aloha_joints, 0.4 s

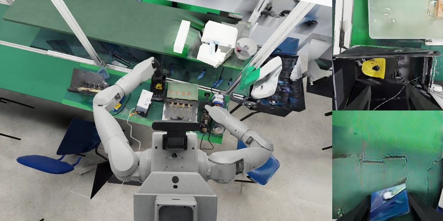R joints -21 -55 57 100 -97 -28 -46, 508 -284 14, 40 0 -91, -7 -100 -3, 47. L joints 70 32 -88 -70 11 31 73, 655 87 169, -14 -22 -97, -99 8 13, 43. Camera 8 28 1436, 30 1 -95, 1 -100 -1
[1.223, 0.563, -1.536, -1.222, 0.194, 0.535, 1.268, 0.48, -0.366, -0.963, 0.987, 1.740, -1.684, -0.492, -0.808, 0.52]

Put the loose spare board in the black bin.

[1.223, 0.563, -1.536, -1.222, 0.194, 0.535, 1.268, 0.49, -0.366, -0.987, 0.969, 1.788, -1.714, -0.503, -0.837, 0.46]
